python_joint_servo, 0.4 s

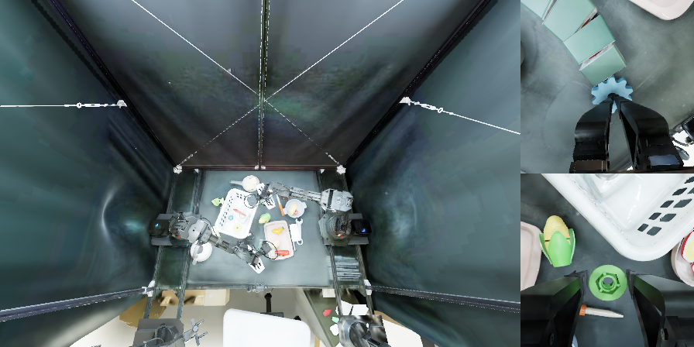R joints -20 17 -4 6 66 -48, 136 -12 147, -2 20 -98, 89 45 7, 33. L joints -23 30 1 2 56 -63, -181 45 21, 1 -5 -100, -79 -61 2, 0. Camera -231 25 1269, 44 -2 -90, -1 -100 2
right.servo_j([-0.341, 0.292, -0.076, 0.097, 1.147, -0.830])
right.gripper.move(0.033)
left.servo_j([-0.393, 0.524, 0.019, 0.042, 0.984, -1.102])
left.gripper.move(0.000)

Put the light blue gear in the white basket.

right.servo_j([-0.298, 0.492, -0.367, 0.056, 1.176, -1.025])
right.gripper.move(0.000)
left.servo_j([-0.392, 0.538, 0.025, 0.044, 0.980, -1.101])
